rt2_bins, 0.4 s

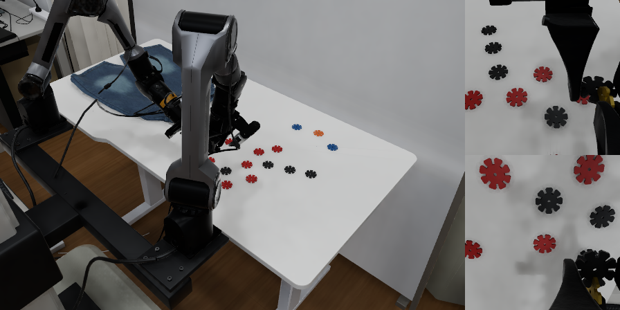R 240 -123 108, -4 21 -98, -100 -8 3, 34. L 237 -85 106, 7 -86 -50, -100 -8 0, 2. Camera -344 -717 794, 56 51 -66, 67 -74 0

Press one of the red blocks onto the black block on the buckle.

0 135 106 135 124 126 150 127 137 158 123 124 150 145 255
